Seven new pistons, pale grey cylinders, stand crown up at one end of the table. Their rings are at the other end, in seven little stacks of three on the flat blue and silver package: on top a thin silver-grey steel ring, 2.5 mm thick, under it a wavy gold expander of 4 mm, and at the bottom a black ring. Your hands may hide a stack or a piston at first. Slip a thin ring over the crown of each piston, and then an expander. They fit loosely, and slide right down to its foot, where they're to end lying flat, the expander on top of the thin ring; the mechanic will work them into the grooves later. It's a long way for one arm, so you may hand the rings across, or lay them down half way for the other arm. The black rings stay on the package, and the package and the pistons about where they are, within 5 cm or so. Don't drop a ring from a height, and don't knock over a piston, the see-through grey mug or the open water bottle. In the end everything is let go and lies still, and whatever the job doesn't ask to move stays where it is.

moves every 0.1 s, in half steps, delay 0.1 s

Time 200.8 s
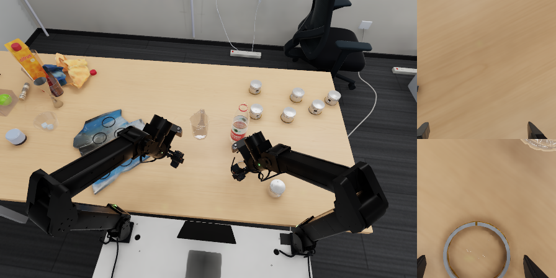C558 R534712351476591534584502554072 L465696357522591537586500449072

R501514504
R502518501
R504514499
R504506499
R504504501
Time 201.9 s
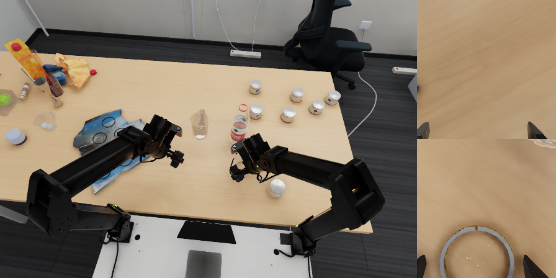C558 R534714351477591534584501554072 L465695357522591537586500449072

R500500500500502500473
R500500500500502500473
R500500500500500500485
R500500500500500500490
R500500500500500500490
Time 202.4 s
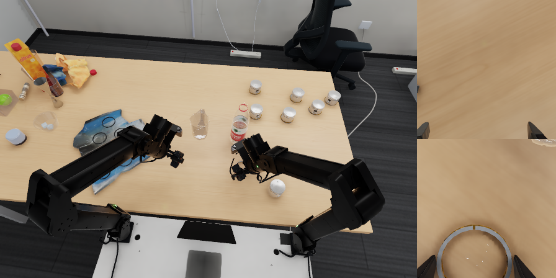C558 R535714351477591535585501553057 L465695357522591537586500449072

R500500500500500500490
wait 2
R500488500
R500476500
R507454494504506501490
R515442488509512502490
R529444476511516503490
R537452468509518504490
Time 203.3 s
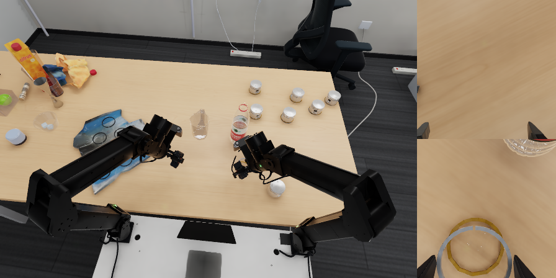C558 R537704349477588542587500549057 L465695357522591537586500449072

R546464461509518504490
R549472458509516504490
R553482455509516504490
R554490455509518504490
R557498456509518502490
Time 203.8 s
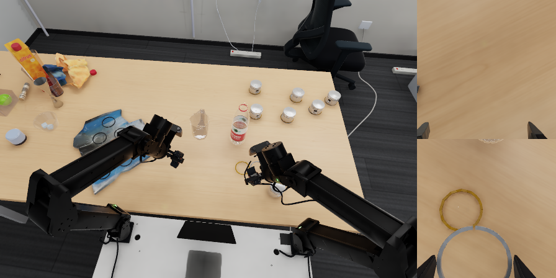C558 R547697339479582553593500537057 L465695357522590537586500449072

R557502456509518502490
R557508456509518504490
R554510459509516504490
R536510472504512501490
R529510478504510499490
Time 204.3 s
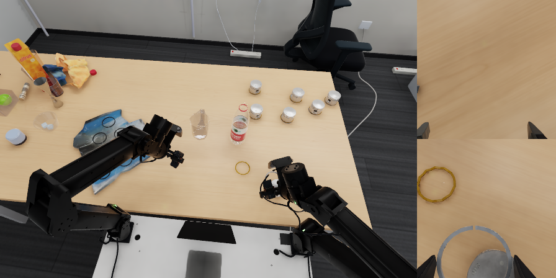C558 R558698329482576562596501527057 L465695357522590537586500449072

R527508478504510501490
R527508478504508501490
R523508484502508500490
R519508487502506500490
R514506492
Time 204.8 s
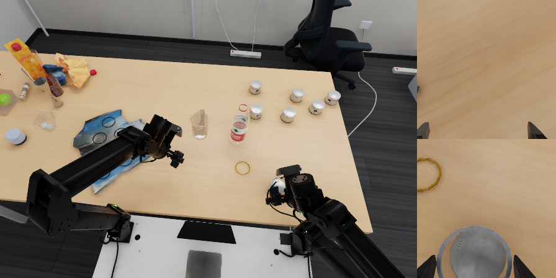C558 R563699326484573566598501522057 L465695357522590537586500449072

R507510496
R500514500
R499514504
R500512506
R497506505
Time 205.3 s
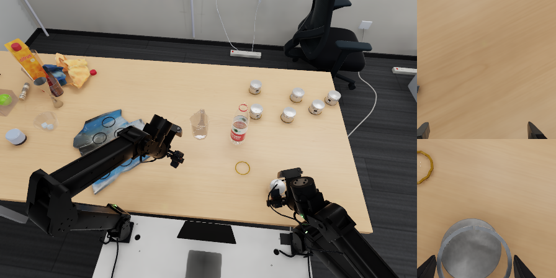C558 R564702325486574566598501520057 L465695357522590537586500449072

R497500503
R499498504
hold
hold
hold
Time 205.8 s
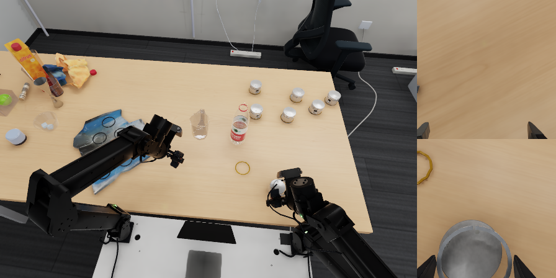C558 R564703325486573566598501520057 L465695357522590537586500449072

hold
R496506499
R491512498
R495510503
R501504510
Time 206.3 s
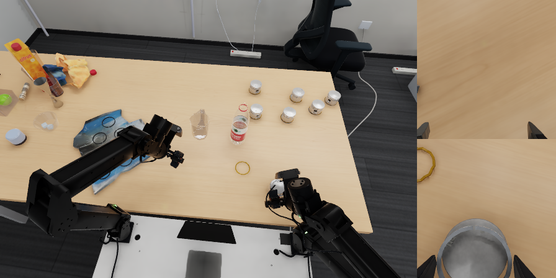C558 R563704325485574566598501522057 L465695357522590537586500449072

R501498510
R499498504
hold
R500500502
R499500504496500499490
R499502504491500498490
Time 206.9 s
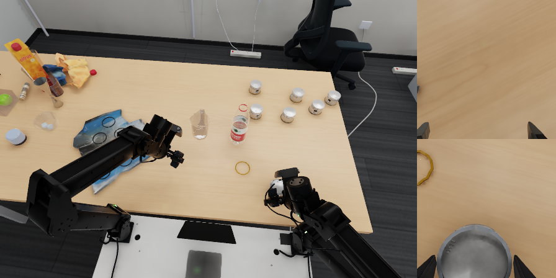C558 R563705326486575565598501520057 L465695357522590537586500449072

R498500507487500497490
R498500507485500498490
R499506504483500498490
R498510500481500497490
R498514500485500498490
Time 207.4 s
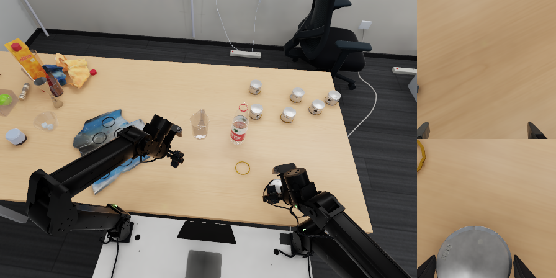C558 R563706327489583554598501520057 L465695357522590537586500449072

R500516500489500499490
R500516500494500500490
R500518498
R500512498498500500517
R500506500498500500517
